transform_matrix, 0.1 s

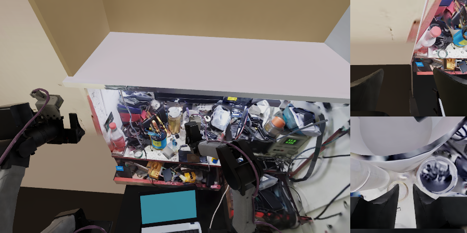R 479 -128 32, 81 1 -58, 1 -100 0, 24. L 268 351 326, 84 0 -54, 0 -100 1, 87. Camera -80 -44 823, 67 2 -74, 6 -100 3
right matrix: 0.582 0.011 0.813 0.479 0.006 -1.000 0.009 -0.128 0.813 0.000 -0.582 0.032; gripper: 0.024
left matrix: 0.537 0.004 0.844 0.268 0.013 -1.000 -0.003 0.351 0.844 0.013 -0.537 0.326; gripper: 0.087

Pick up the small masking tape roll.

right matrix: 0.591 0.011 0.807 0.476 0.011 -1.000 0.005 -0.129 0.807 0.006 -0.591 0.026; gripper: 0.022
left matrix: 0.536 0.004 0.844 0.268 0.013 -1.000 -0.003 0.351 0.844 0.013 -0.536 0.326
